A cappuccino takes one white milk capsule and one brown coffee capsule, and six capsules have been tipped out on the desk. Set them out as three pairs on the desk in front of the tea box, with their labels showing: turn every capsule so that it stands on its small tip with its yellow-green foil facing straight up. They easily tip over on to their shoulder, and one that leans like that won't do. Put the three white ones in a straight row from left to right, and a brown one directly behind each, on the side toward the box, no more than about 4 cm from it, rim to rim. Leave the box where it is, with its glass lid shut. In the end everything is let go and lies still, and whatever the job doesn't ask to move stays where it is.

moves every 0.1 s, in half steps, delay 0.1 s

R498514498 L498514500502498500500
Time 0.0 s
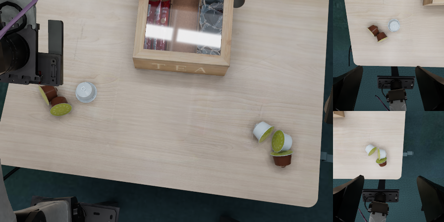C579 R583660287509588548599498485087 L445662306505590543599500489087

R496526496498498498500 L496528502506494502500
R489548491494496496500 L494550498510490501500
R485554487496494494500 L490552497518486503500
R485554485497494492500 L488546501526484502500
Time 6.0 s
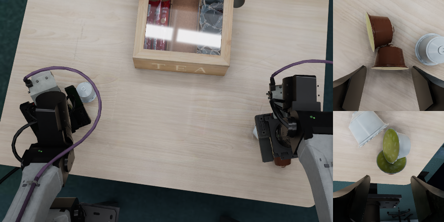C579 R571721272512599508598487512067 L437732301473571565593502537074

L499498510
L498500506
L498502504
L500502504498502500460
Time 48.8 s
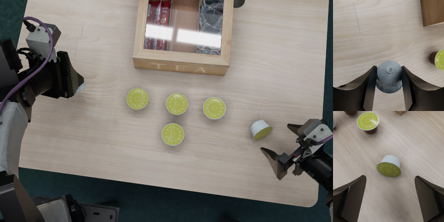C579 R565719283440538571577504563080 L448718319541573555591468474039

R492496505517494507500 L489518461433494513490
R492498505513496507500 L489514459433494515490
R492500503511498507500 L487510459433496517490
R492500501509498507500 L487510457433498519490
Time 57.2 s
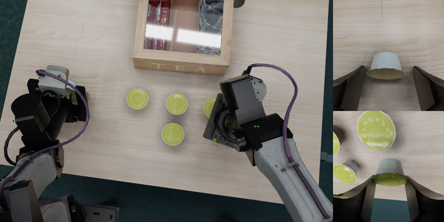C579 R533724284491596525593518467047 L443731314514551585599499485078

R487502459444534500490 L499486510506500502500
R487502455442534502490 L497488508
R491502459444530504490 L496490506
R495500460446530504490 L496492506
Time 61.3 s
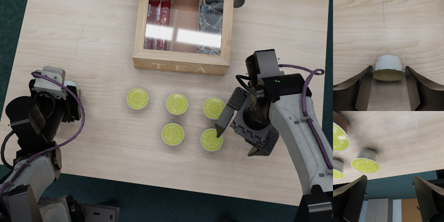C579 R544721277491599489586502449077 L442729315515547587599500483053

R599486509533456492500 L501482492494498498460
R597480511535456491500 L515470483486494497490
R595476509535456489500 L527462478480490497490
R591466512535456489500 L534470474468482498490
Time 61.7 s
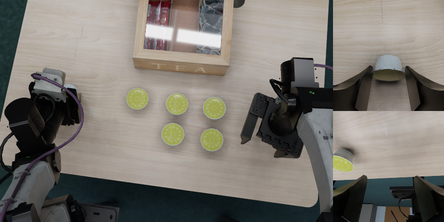C579 R558720275492600498593507463077 L443727312515550585599499483053

R591458512535458487500 L538486465456474495490
R587448512535460487500 L533506454445466494490
R583438510533462488500 L528512446444462496490
R561444512527468490500 L511506457458464499490
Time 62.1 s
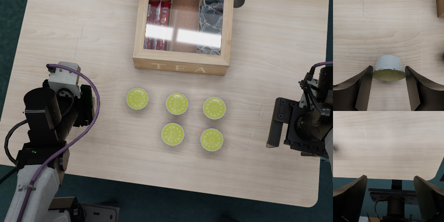C579 R572715275494599509597508478077 L453724307514565575599494486053

R549434517526472492500 L517496461460466501490
R541428517526474492500 L530490464460466499490
R531438516524480494500 L548482465456468499490
R519452513520486495500 L553486460452466497490
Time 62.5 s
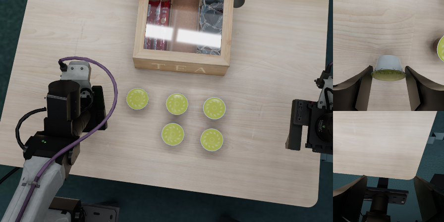C579 R580709275495599515599507489077 L459725301509579560600491497053

R505468510514490495500 L549490452448464500490
R503474512512492495500 L548490448446464500490
R505474516514494495500 L551490450446466502490
R505474518516496495500 L551490450448468502490
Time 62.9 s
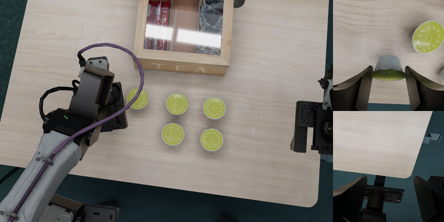C579 R581707275494598516599507492077 L470724295507592539599489508053

R503476516514496495500 L545494453448470502490
R503482512510498495500 L541496455446472502490
R503492510506500498500 L524496464458478503490
R502500504 L522496466458480501490
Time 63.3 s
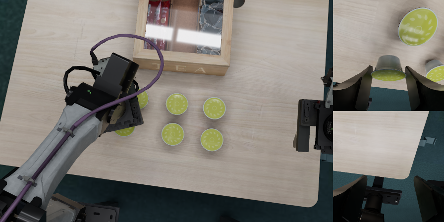C579 R581704276496598521600506494077 L478724291504598518597492521053

R502502504 L522496466454480499490
R500502504 L520500474452480499490
R500502504 L517502479452480499490
L509502481460484501490
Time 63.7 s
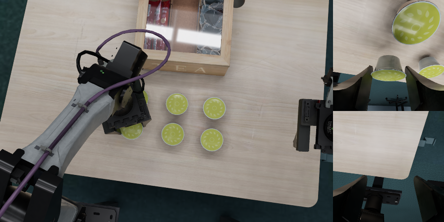C579 R581704276496598522600506494077 L482725289505600499596495529053

L503500486470486502490
L499502486478490504490
L497504484482492505490
L497508486486494507490
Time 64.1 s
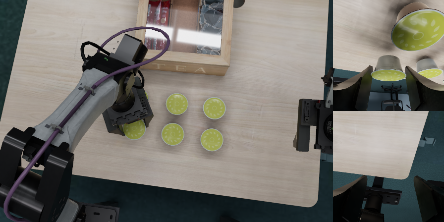C579 R581704276496598522600506494077 L483727289507599489594497534053

L497510486488494507490
L497506488488494507490
L495506488490494505490
L495504488490496505490
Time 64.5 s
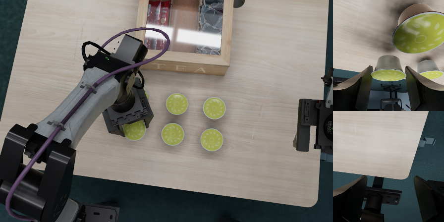C579 R582704276496598522600506494077 L483728288507599488594498534053

L497504488490496505490
L495504488490496505490
L495504488490496507490
L495502490492496505490
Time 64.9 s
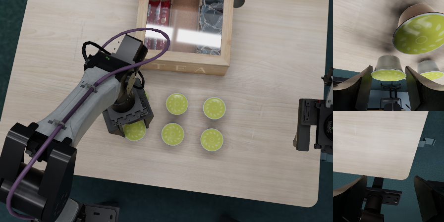C579 R582704277496597522600506494077 L483729288507599487594498535053

L495498490494496504490
L495496492494498504490
L498496494
L498496498
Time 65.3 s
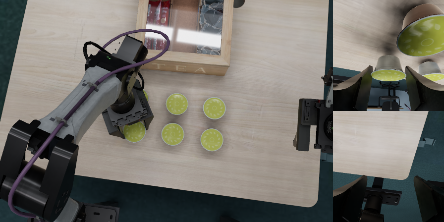C579 R582704277496597522600506494077 L483729287506599484593501537053

L500496502
L500496504
hold
hold
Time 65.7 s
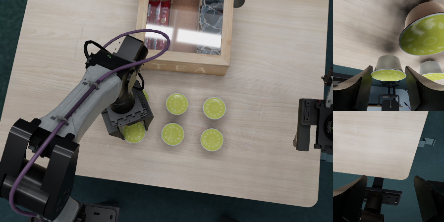C579 R582704277496597522600506494077 L482729287505598483593502537053

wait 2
L498504506
L497508510504500502490
L497510510
L497512510
L497512510
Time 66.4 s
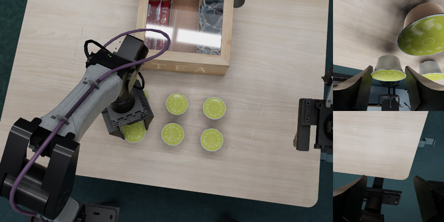C579 R582704277496597522600506494077 L483729287505598483593502537053

L499510510
L499508512
L499508512
L499508512
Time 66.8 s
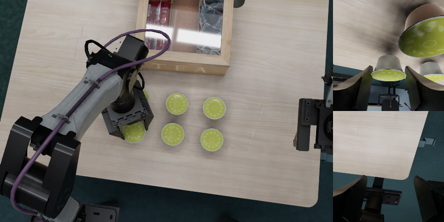C579 R582704277496597522600506494077 L482729287505598482593502537053

L499506510
L498506506502500502518
L500506502500500502518
L500504498500500502517
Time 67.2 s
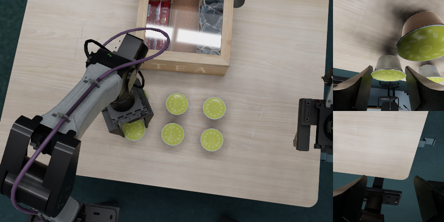C579 R582704277496597522600506494077 L482730288504599484593502537061

hold
L500488498
L500478496
L498454494
L496430494498500500500
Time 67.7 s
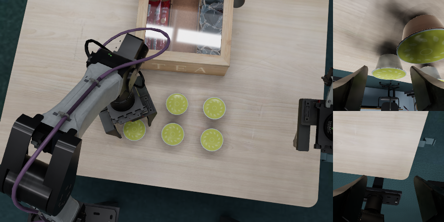C579 R582704276496597522600506494077 L482730289504599484593502537070

L473412488496502500500
L450402479
L430400471
L421402466496504500500
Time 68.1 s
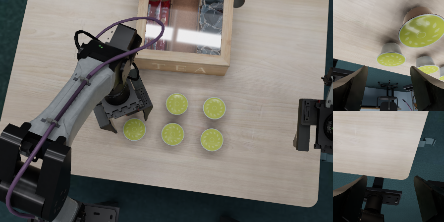C579 R582704276496597522600506494077 L479721291505599485592501539070

L429414467496506500500
L440424468496508500500
L462446471496508500500
L480462473496508500500
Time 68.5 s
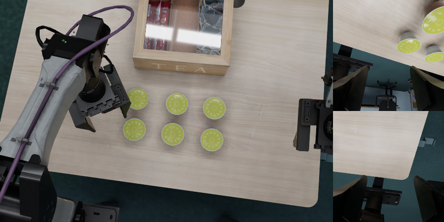C579 R582704276496597522600506494077 L469711290505599486591501541070

L492472474496508500500
L495474480498506500500
L497474482
L497476484
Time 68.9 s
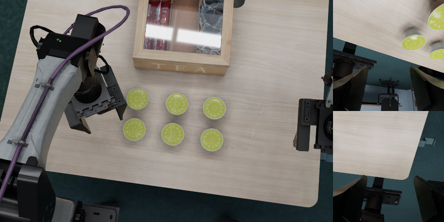C579 R582704276496597522600506494077 L467710289505599484592502539070

L497478486
L499486490
L500494494
hold
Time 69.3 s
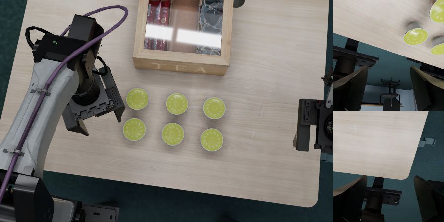C579 R582704276496597522600506494077 L467707287505599484593502538070

hold
hold
hold
hold
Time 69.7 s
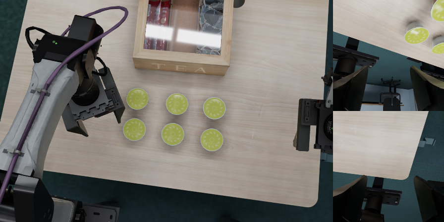C579 R582704276496597522600506494077 L467707287504599484593502537070

hold
hold
hold
hold
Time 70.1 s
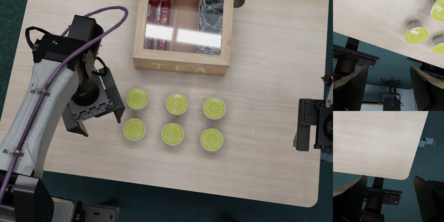C579 R582704276496597522600506494077 L467707287504599484593502537070

hold
hold
hold
hold
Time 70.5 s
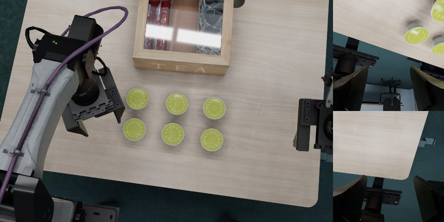C579 R582704276496597522600506494077 L467707287504599484593502537070

done
